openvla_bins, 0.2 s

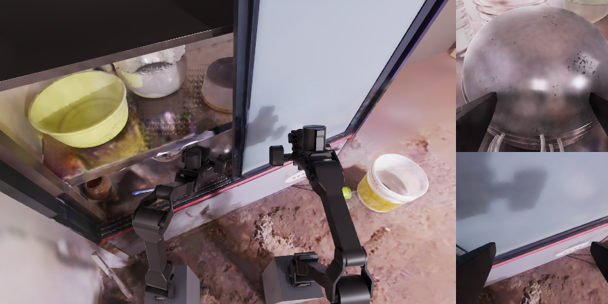R 217 -8 803, -6 -24 97, 100 -6 5, 86. L -79 8 1031, 31 -45 84, 94 28 -20, 86. Camera 932, -1 -57 -82

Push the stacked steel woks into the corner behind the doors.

128 128 128 128 128 128 255 130 125 130 130 129 127 255
